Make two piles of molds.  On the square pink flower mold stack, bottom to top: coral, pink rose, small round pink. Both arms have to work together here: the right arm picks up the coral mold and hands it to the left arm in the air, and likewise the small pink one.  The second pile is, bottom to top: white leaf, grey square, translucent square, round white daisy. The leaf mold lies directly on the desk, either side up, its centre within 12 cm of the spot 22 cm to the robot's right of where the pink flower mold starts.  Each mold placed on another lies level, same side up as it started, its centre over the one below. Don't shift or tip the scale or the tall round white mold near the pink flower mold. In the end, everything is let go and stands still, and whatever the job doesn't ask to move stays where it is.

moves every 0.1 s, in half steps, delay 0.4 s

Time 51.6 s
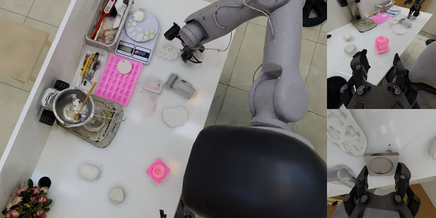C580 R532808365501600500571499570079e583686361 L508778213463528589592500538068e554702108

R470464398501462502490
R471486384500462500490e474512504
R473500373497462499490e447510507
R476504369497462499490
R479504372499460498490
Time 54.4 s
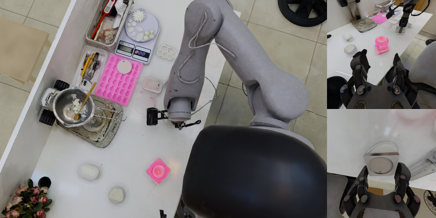C580 R515807297500600500499500600079e533685347 L508778213463528589592500538068e554702108

hold
hold
hold
hold
hold
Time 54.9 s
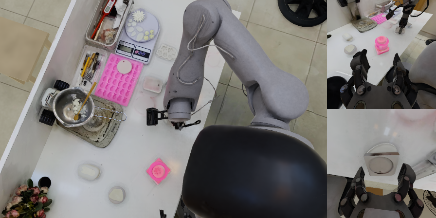C580 R515808297500600500499500600100e532684346 L508778213463528589592500538068e554702108

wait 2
R500486500
R500472500
R497450503
R497436503e512438497
R474438532501512502486e525434503
R455448560503520501486
R435470588503528501491
R426490598501528502500
R427504602503530501500
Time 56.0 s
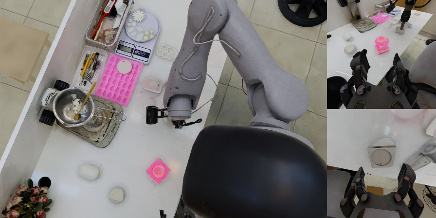C580 R515798298501600499500501600098e535677347 L508778213463528589592500538068e554702108

R434508597503528501500
R444514579501524502500
R455520569500520500500
R470522547500514500500
R475520534502510499500e494526502
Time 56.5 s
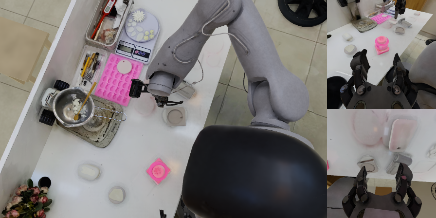C580 R500793318501600500522500598087e541671349 L508778213463528589592500538068e554702108

R488512514
R495506504
hold
hold
hold
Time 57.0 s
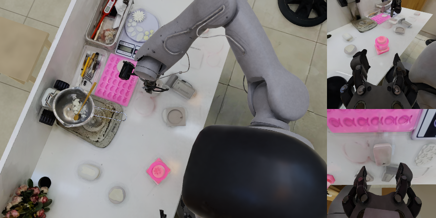C580 R491797331500600500535500594087e540675350 L508778213463528589592500538068e554702108

R501524502500498500500
R501548502500494500500
R504550500
R504540498
R499528498
R499522498
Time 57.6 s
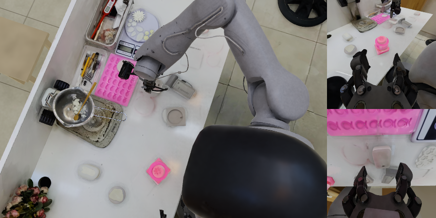C580 R490801332500600500534500594087e539677350 L508778213463528589592500538068e554702108

R499512498500498500460
R499504498500498500460
R499500498500498500472
R499500498500498500488
R499500498500500500488
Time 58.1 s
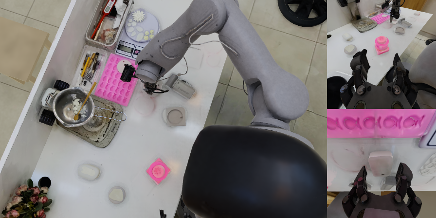C580 R491809332501600500533499594081e536683349 L508778213463528589592500538068e554702108

R499500498498500501488
hold
hold
hold
hold
R501482502
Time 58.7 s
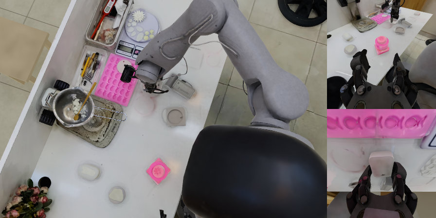C580 R491809332501600500532500595059e536683349 L508778213463528589592500538068e554702108

R501466502
R503438497503496501490
R509420490503490501490
R533432449501482502490
R557452418501476502490
R578480392497472499490
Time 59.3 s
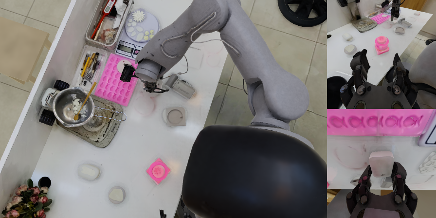C580 R491804332501600500532500595059e538680350 L508778213463528589592500538068e554702108

R578494392497472499490
R571504401499476498490
R563508411499478498490
R549516434499482498490
R537520452499486498490
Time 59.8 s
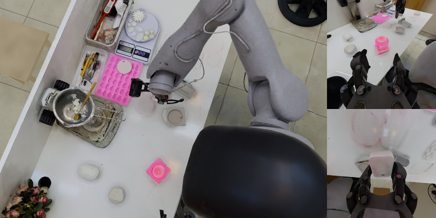C580 R503793315499600501514499599059e542671350 L508778213463528589592500538068e554702108

R517512478499494498490
R507504491
hold
hold
R498516496
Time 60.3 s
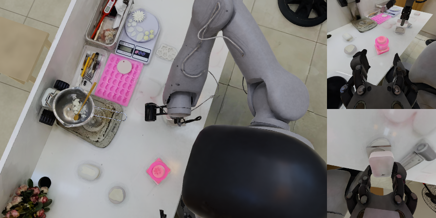C580 R515796299500600500500500600059e537675348 L508778213463528589592500538068e554702108

R498532496
R503532497
R503524497
R500518496e479502485
R498516496e477498481
R502510504502498499522
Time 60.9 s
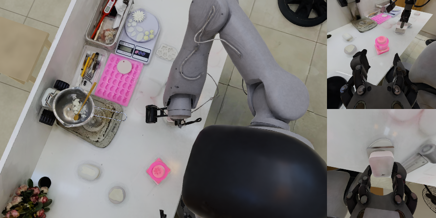C580 R515800298500600500499500600059e535677347 L508778213463528589592500538068e554702108

R502504504502498499522
R501500502500500500517
hold
hold
hold
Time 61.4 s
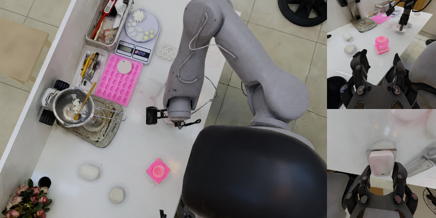C580 R515803297500600500499500600070e532679345 L508778213463528589592500538068e554702108

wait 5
R500484500
R500468500
R500442504
R502424510
R512440556501498502515
R524466598501496502515e582438525
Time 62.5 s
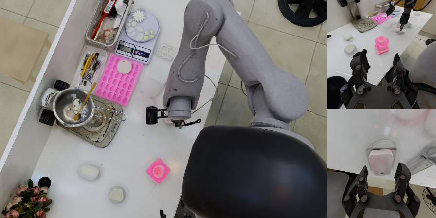C580 R515802298500600500499500600080e533677346 L508778213463528589592500538068e554702108

R535490626503500501510
R537498630503500501500
R538504634
R536504634502500499500
R536504634e573494515
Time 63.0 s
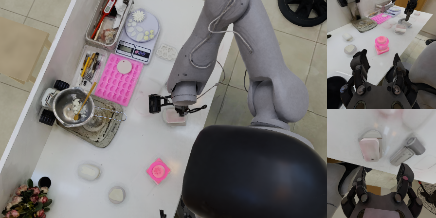C580 R519790310500600499495501600094e546664349 L508778213463528589592500538068e554702108

R537504636504500500500e569502515
R536506632503500501500
R538506634
R537506636503500501500
R539506635503498501500e537524515
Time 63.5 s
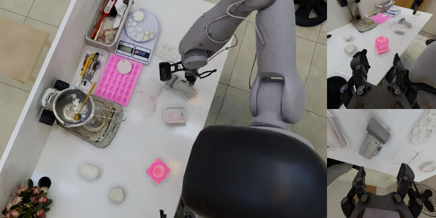C580 R529791342501600499491501600095e564658353 L508778213463528589592500538068e554702108

R540510633e536536520
R536514628503500501500
R531520611
R531524595502500499500
R521524567
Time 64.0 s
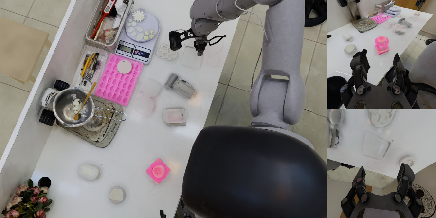C580 R538792374500600500488500599095e573661356 L508778213463528589592500538068e554702108

R514522550e515544511
R505514522e514528507
R500506506
hold
hold
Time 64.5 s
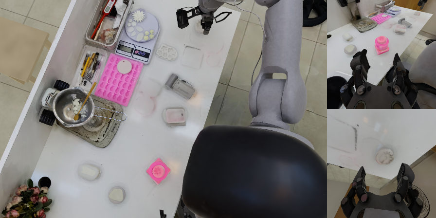C580 R545797397501600501486500599095e576671359 L508778213463528589592500538068e554702108

hold
R498524501
R498548501
R504552498
R506542498
R504528500
R504522500
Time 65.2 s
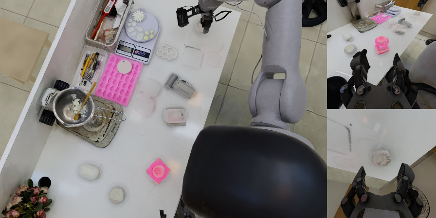C580 R545801399500600501487499599095e577676360 L508778213463528589592500538068e554702108

R503512501500500500460
R501504502500498500460
R499500503500500500472
R500500500500500500489
R500500500500500500489
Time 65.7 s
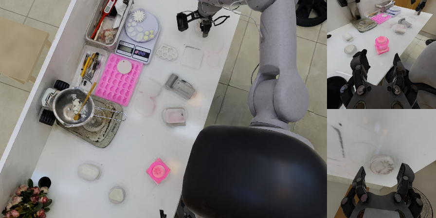C580 R546809398500600500487500599089e576682361 L508778213463528589592500538068e554702108

R500500500500500500489
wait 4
R500484500
R500466500
R496438500
R495418498
R478414464
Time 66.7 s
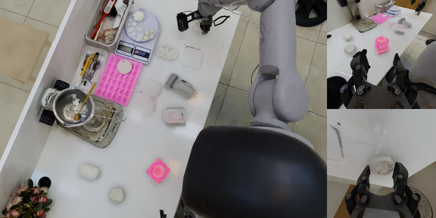C580 R546809399500600500487500599068e576682361 L508778213463528589592500538068e554702108

R467418431
R461450395e512438478
R459478381e514466486
R456496362
R456496362
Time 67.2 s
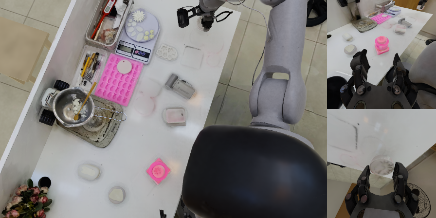C580 R545794393501600500488500599068e580670359 L508778213463528589592500538068e554702108

R457496364
R458498363
R458500363e495540515
R460500361e487554521
R458502357494498502490
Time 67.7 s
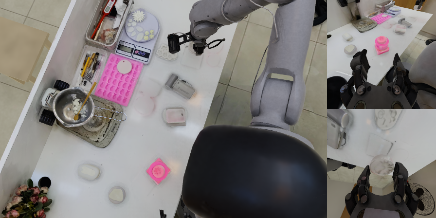C580 R535789364500600501488499599068e580662356 L508778213463528589592500538068e554702108

R461502358
R464502361
R465502363497494499490
R470506380499494498490
R474510396499494498490
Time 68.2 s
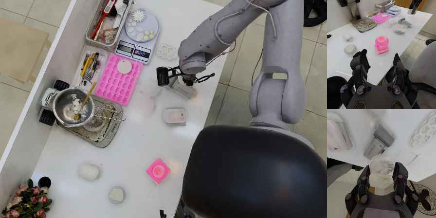C580 R524789331500600501489499599068e573670359 L508778213463528589592500538068e554702108

R481512423e431532479
R485512443
R492508471
R495502489
hold
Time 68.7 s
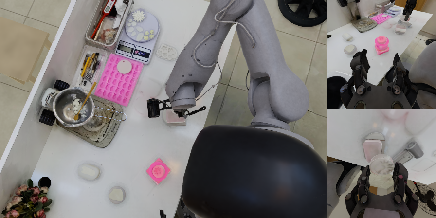C580 R516790303500600501488499599067e549676355 L508778213463528589592500538068e554702108

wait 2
R497516499
R499532498
R504532498
R504526498
R502520499e479496487
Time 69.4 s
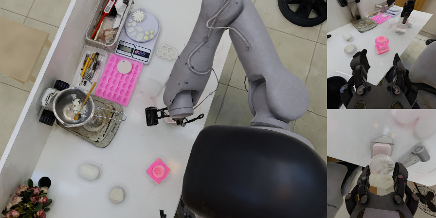C580 R515792298500600500487500599067e544680353 L508778213463528589592500538068e554702108

R502516499e479490485
R501508502502498499523
R499504503500498500523
R501502502500500500517
hold
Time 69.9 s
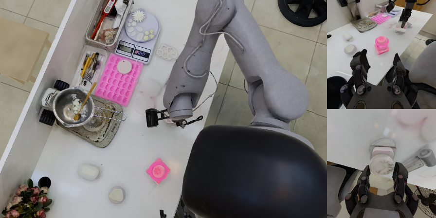C580 R515798297500600500487500599067e540682352 L508778213463528589592500538068e554702108

hold
hold
hold
hold
hold
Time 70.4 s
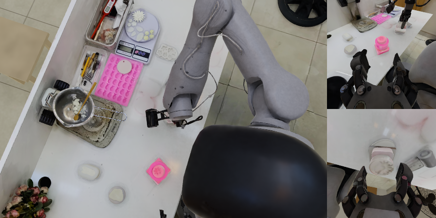C580 R515799298500600500487500599089e539681351 L508778213463528589592500538068e554702108

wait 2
R500486500
R500474500
R499454503
R498442505
R510442528
R521448552e572440518
R528464562e579450517
R523476562
R520484548
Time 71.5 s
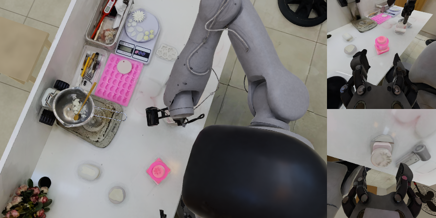C580 R516790299501600500486500599089e544675352 L508778213463528589592500538068e554702108

R515488537
R506494519
R500496506
hold
hold
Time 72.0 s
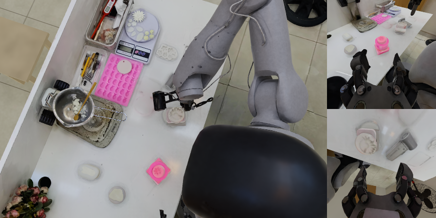C580 R523783312501600500486500599089e559667356 L508778213463528589592500538068e554702108

hold
hold
hold
hold
hold
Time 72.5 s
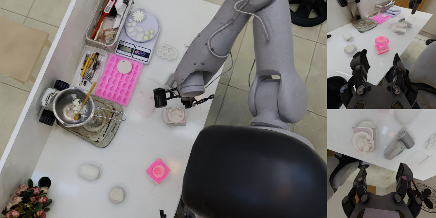C580 R523782313500600501487500599089e562666356 L508778213463528589592500538068e554702108

hold
hold
hold
hold
hold
